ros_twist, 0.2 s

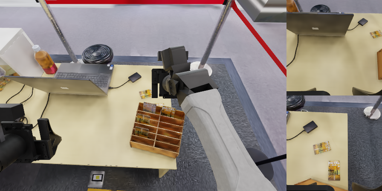R 536 -117 194, 65 3 -76, 4 -100 -1, 71. L 334 252 241, 74 1 -67, 2 -100 0, 74. Camera 221 -34 644, 57 1 -82, 2 -100 0

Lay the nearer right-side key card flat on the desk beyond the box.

right_twist: {linear: {x: 0.001, y: 0.000, z: -0.005}, angular: {x: 0.00, y: 0.00, z: 0.03}}
right_gripper: {position: 0.072}
left_twist: {linear: {x: 0.000, y: 0.000, z: 0.000}, angular: {x: 0.00, y: 0.00, z: 0.00}}
left_gripper: {position: 0.074}
